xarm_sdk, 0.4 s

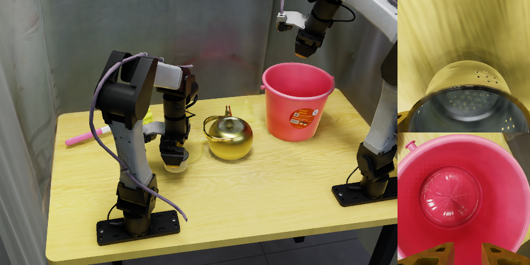R 301 -193 280, 35 14 -93, 82 -52 23, 17. L 191 185 54, -5 2 -100, 95 -30 -5, 72. Camera -731 306 852, 78 -16 -61, -20 -98 0
right.set_servo_cartesian([301.3, -193.4, 279.6, 165.8, -17.3, 61.8])
right.set_gripper_position(155)
left.set_servo_cartesian([191.2, 184.7, 54.5, -177.0, -0.5, 72.6])
left.set_gripper_position(653)

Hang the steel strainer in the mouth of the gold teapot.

right.set_servo_cartesian([301.2, -193.4, 279.5, 165.8, -17.4, 61.9])
right.set_gripper_position(164)
left.set_servo_cartesian([225.1, 148.0, 141.9, -176.9, 0.0, 60.9])
left.set_gripper_position(616)
